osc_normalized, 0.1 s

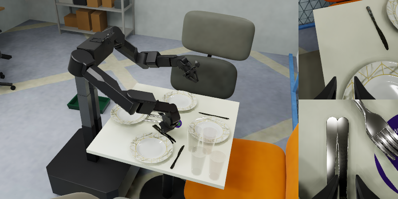R 471 -92 13, -40 26 -88, 55 84 0, 23. L 564 345 148, 72 -19 -67, -25 -97 1, 22. Camera 880 -1459 1221, -29 77 -56, 94 35 0

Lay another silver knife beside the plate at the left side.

[-0.001, 0.006, 0.000, 0.009, 0.007, 0.004, 1.00, 0.000, 0.000, 0.000, 0.000, 0.000, 0.000, 0.57]
